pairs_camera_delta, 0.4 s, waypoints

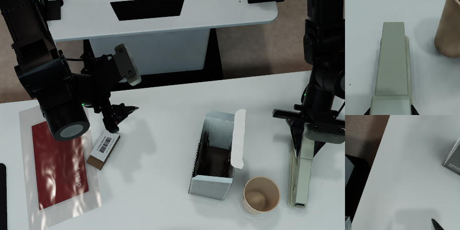R -89 -42 861, 65 1 76, 37 87 -33, 65. L 286 81 924, -15 95 28, -99 -16 2, 28. Camera 951, 0 -38 -93

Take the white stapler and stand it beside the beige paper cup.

R: position x=+0 y=+0 z=+0 rotation rx=-0.3 ry=-0.1 rz=+0.7 grip=+1 | L: position x=+7 y=+2 z=-2 rotation rx=-0.3 ry=+1.1 rz=-1.5 grip=-28
